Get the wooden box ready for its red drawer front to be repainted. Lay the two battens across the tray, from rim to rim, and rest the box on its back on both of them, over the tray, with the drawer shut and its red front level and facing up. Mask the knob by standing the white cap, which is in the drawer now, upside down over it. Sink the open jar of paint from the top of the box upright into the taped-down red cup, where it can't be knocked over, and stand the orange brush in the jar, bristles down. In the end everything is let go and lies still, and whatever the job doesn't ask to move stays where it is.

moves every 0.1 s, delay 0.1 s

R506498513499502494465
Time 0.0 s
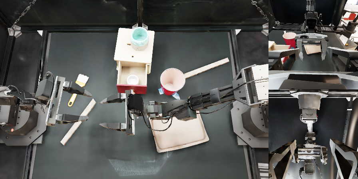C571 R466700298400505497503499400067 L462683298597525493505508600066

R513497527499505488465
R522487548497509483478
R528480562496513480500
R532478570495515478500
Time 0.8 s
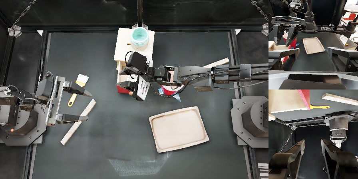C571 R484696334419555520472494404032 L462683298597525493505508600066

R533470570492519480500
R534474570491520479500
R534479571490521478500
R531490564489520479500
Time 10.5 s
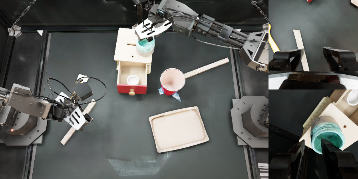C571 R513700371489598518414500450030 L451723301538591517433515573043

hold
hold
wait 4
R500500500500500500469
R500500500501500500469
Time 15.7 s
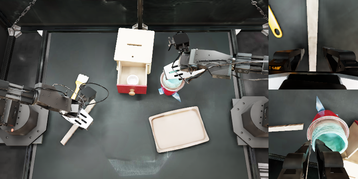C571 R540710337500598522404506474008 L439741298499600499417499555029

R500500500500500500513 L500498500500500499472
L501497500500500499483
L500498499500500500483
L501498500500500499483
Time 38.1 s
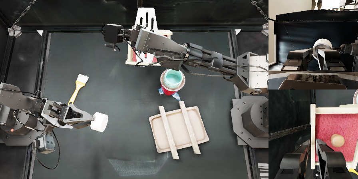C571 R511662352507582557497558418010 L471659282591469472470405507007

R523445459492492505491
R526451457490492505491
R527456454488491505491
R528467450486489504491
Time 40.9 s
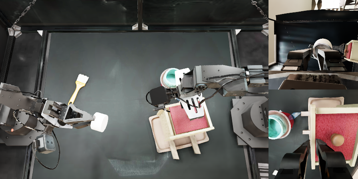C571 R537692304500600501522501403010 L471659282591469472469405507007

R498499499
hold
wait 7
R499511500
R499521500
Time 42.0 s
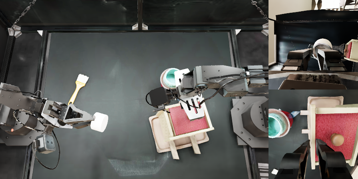C571 R536692303498600500523501403010 L471659282591469472469405507007

R501525500
R503526500
R504518500
R505512500
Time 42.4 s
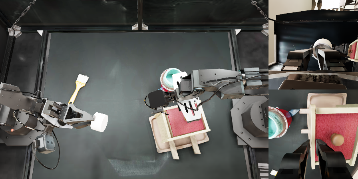C571 R535697303497600500523501403010 L471659282591469472469405507007

R505509501
R506508501501500497490
R506508501501500497490
R505507501
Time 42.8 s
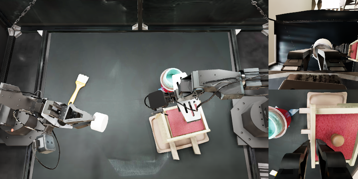C571 R535698303497600500523501403010 L471659282591469472469405507007

R504505500
R503504500
R502503499
R502503500
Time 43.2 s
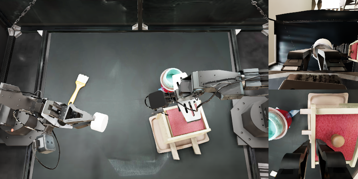C571 R535699304497600501523502403010 L471659282591469472469405507007

R501502499
R501502498
hold
R501501498
R501501498
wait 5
R500501499499500499521
R500501499499500499521
R499500499500500500516
R498498500
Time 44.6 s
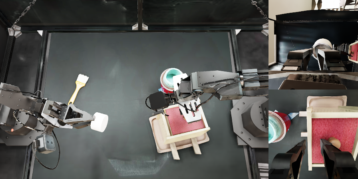C571 R537700303500600500523500403028 L471659282591469472469405507007

R498499500
R498499500
R498498500
R498483500500500502500 L509499510500497501494
R498468501500500503500 L518499518500495503494
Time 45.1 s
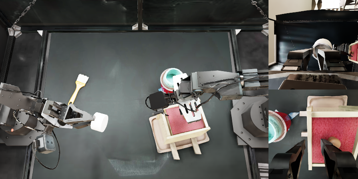C571 R537700303500600501523501403029 L471659282591469472470405507007

R492459504504503520500 L533501534500491505494
R486457508507506537500 L542504544501488506494
R482464511507507548500 L546511549501487506494
R481472512506506551500 L546516549500487506494
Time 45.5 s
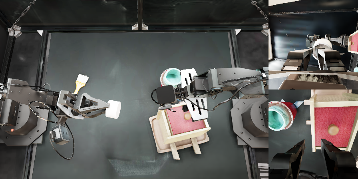C571 R533687304466594507515512402029 L485660296595475483475403503007

R481478513503505550500 L541519544500489505494
R481480512502504547500 L536520539500490504494
R481483513500503543500 L528518531500492503494
R482485514499502540500 L522515525500493502494
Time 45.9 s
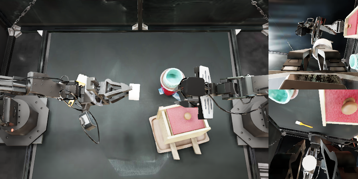C571 R527682307424565510502518402029 L497667308598481494481402502007

R482487517497500537500 L515510518500495501494
R483489515497498533500 L510506514500496500494
R484492514496497528500 L505501508
R486495514494498525500 L502498505
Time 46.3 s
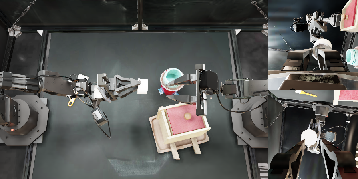C571 R519677311403522507496511401029 L502672314599484499484401502007

R488497512493497519500 L500496503
R490498511494497515500 L500495503
R493499509496498510500 L499496503
R495501507497498507500 L499496503
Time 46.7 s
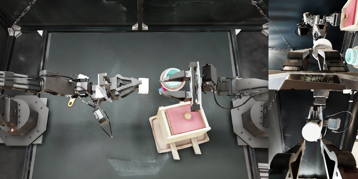C571 R516676313400504502498504400029 L502672314599483500483401502007

R498502506498499503500 L499496502
R500502507 L499497501
R500502506 L499496501
R500502506 L499497500
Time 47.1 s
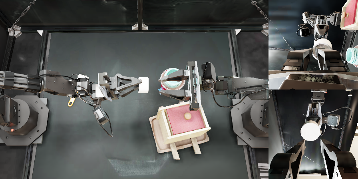C571 R515676313400499499501501400029 L502672314599483500483401501007

R500502506 L499497499
R500501505 L500498499
R500501503
hold
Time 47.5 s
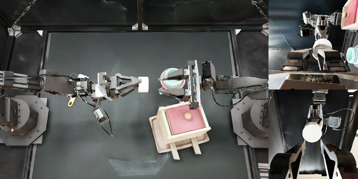C571 R515676314400500500500501400029 L502672315599483500483401501007

hold
hold
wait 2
R491499500500500501537
R482499500500500500537
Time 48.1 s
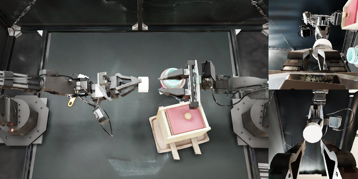C571 R515677315400500501499501400036 L502672314598483500483402501007

R475496500500500501524
R473494497500499501505
R477495496
R482494497
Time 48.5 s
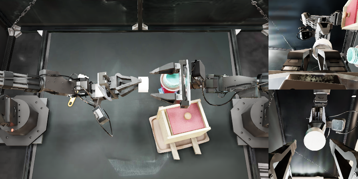C571 R507678316400501501499500400066 L502672314598483500483402501007

R489494497
R494494496
R497494496
R497494496
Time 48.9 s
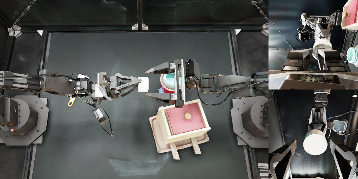C571 R505678316400501502498499400066 L502672314598483500483402501007

R497494495
R498496496
R499498498
R500498500
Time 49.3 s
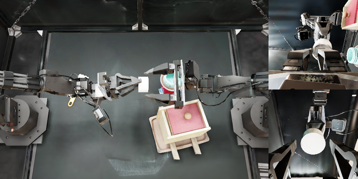C571 R504677315400500501499500400066 L502672314598483500483402501007

hold
hold
R500499500501501501460
R500499500501501501460
R500500500500500500460
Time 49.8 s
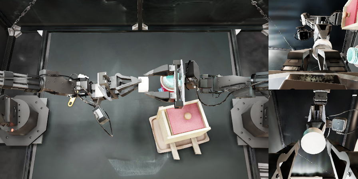C571 R504676315400499501499501400050 L502671315598483500483402501007

R500501499499500500460
R500501499500500500460
R500501499500500500460
hold
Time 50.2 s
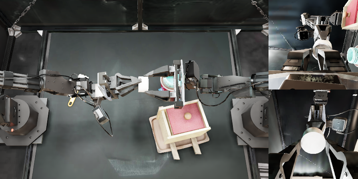C571 R504676315400499501499501400047 L502671315598482500482402501007

hold
hold
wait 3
L500500500500500501516
L500500501500500501516
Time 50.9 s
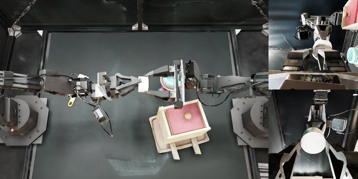C571 R504676315400499501499501400047 L502671315598483500483402501008

L500500500500501500512
R501501501
L499498500
L500498502
